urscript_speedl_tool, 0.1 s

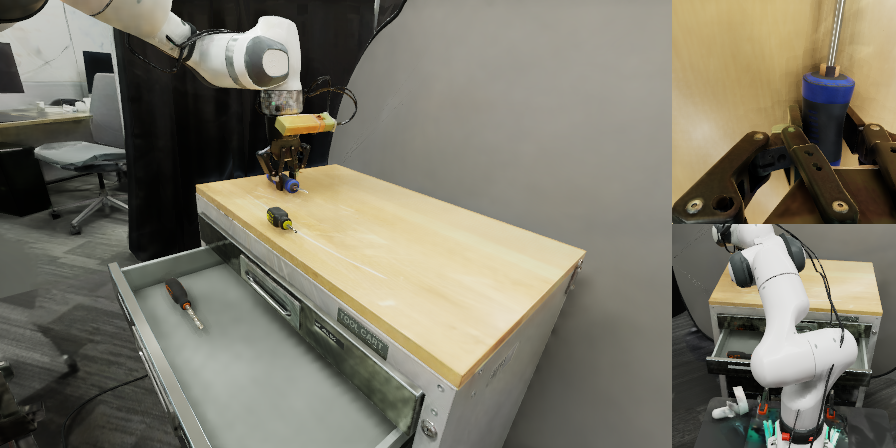R -105 250 781, 5 100 5, -74 7 -67, 35. Camera 265, 3 41 91, 100 -7 0

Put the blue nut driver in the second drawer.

speedl(in_tool([0.001, -0.002, -0.121, 0.00, 0.00, 0.00]), a=5)
rq_move(255)
